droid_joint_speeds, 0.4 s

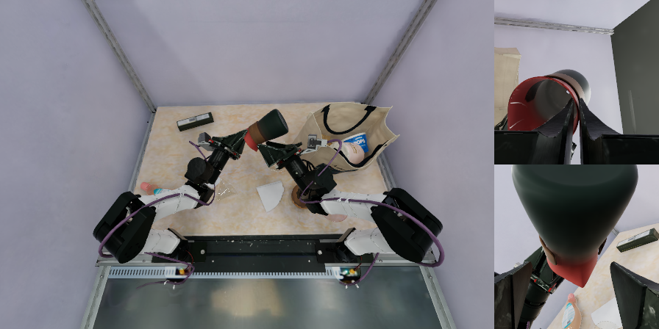R joints 42 81 27 77 4 47, 294 -22 286, 73 56 38, 63 -34 -70, 86. L joints -35 80 30 68 -3 -104, 325 54 311, 82 -49 31, -11 39 91, 5. Camera -106 20 854, 50 3 -87, 1 -100 -3

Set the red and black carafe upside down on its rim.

[-0.07, 0.10, 0.04, 0.05, -0.08, 0.07, 0.00, 0.00, 0.02, -0.01, -0.02, 0.00, 0.01, 1.00]
